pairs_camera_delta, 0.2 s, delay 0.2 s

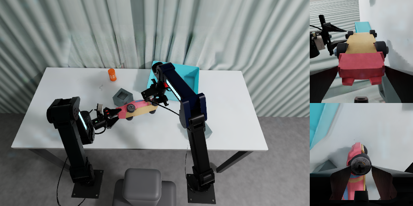R 10 -18 996, -20 53 82, 39 82 -43, 38. L -195 61 981, 82 -38 44, -23 48 85, 90. Camera 1003, 2 -54 -84

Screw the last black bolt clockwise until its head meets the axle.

R: position x=-1 y=-3 z=+1 rotation rx=+19.1 ry=-46.3 rz=-72.7 grip=+1 | L: position x=+0 y=+0 z=+0 rotation rx=-0.1 ry=+0.0 rz=-0.1 grip=-38
